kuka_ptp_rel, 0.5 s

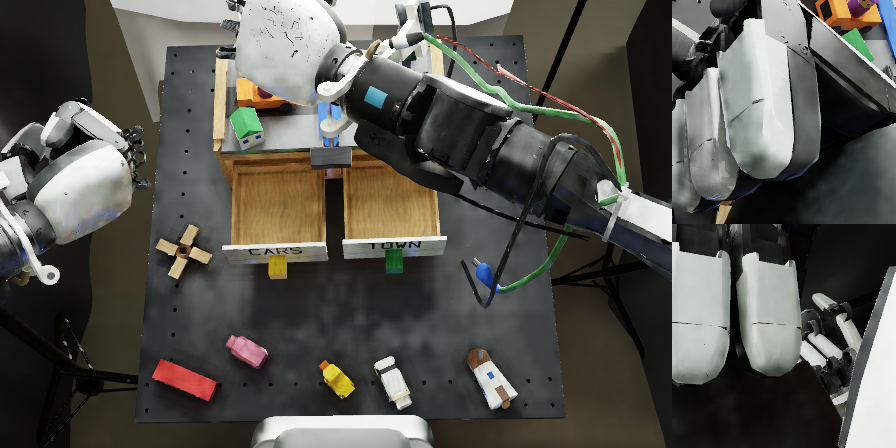R joints -2 -84 71 -40 -3 -77, 559 46 219, 31 18 -93, -34 -90 -29, 27, tips 39 99 68, 41 46 73, 22 74 4, 36 74 -10, 49 73 -28. L joints 39 -28 53 49 -32 101, 485 294 184, 75 35 -56, 36 -93 -9, 32, tips 25 -100 84, 23 -41 86, 23 -73 23, 39 -70 12, 57 -68 2. Camera 129 -10 839, 35 4 -94, 0 -100 -5

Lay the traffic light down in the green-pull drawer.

R: PTP_REL {A1 -10.78, A2 9.65, A3 3.11, A4 -15.89, A5 28.73, A6 -15.16}
R: GRIP(35.5)
L: GRIP(38.0)
